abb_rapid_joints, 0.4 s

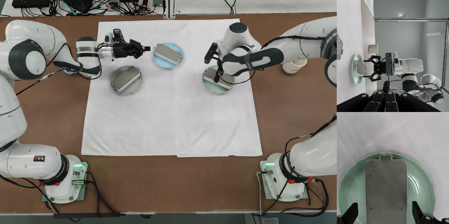R joints 0 25 27 -123 -17 143 -22, 495 -260 50, -3 2 -100, 89 -46 -3, 88. L joints -1 42 -14 -106 -96 100 58, 576 124 193, -1 -100 7, 0 7 100, 1. Camera -95 18 1033, 36 1 -93, -1 -100 -1
T_ROB_R: MoveAbsJ [0.0,25.2,27.1,-122.7,-16.9,142.9,-22.4], vmax, fine, tool0;
T_ROB_R: g_MoveTo 88.5;
T_ROB_L: MoveAbsJ [-1.5,42.2,-13.7,-106.3,-96.1,99.8,58.4], vmax, fine, tool0;
T_ROB_L: g_MoveTo 0.5;

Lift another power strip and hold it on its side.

T_ROB_R: MoveAbsJ [2.3,26.6,24.7,-122.9,-20.2,145.3,-19.1], vmax, fine, tool0;
T_ROB_R: g_MoveTo 88.8;
T_ROB_L: g_MoveTo 0.0;
